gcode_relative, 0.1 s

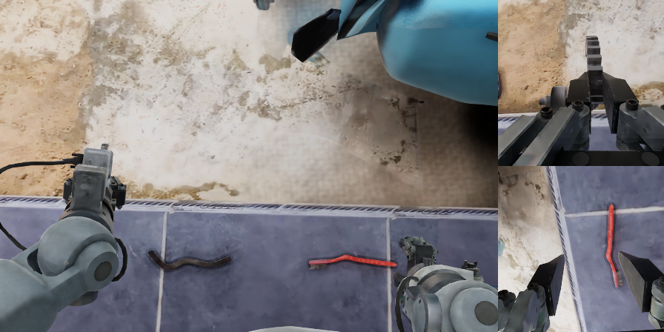R 242 -175 300, 34 8 -94, -94 1 -34, 50. L 342 322 272, 56 18 -81, 4 -98 -18, 11. Camera 106 49 1338, 24 3 -97, 11 -99 0

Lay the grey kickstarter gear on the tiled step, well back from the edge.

T1 G91 G1 X0.0 Y0.0 Z0.0 A0.0 B0.0 C0.0 S50.3
T2 G91 G1 X-25.8 Y1.9 Z0.4 A0.0 B0.0 C0.0 S0.0
